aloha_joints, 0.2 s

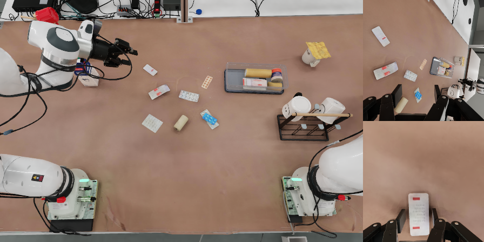R joints -18 41 -31 -111 35 143 83, 411 -978 12, 0 0 -100, -45 89 0, 51. L joints -10 -8 -11 -140 -74 139 21, 485 236 289, 20 -74 -64, 18 -61 77, 62. Camera -85 18 1038, 36 1 -93, 0 -100 -2
[-0.171, -0.143, -0.195, -2.443, -1.293, 2.419, 0.359, 0.71, -0.306, 0.715, -0.536, -1.945, 0.608, 2.500, 1.451, 0.58]

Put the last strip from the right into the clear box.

[-0.171, -0.143, -0.195, -2.443, -1.293, 2.419, 0.359, 0.70, -0.304, 0.713, -0.535, -1.948, 0.607, 2.501, 1.452, 0.12]
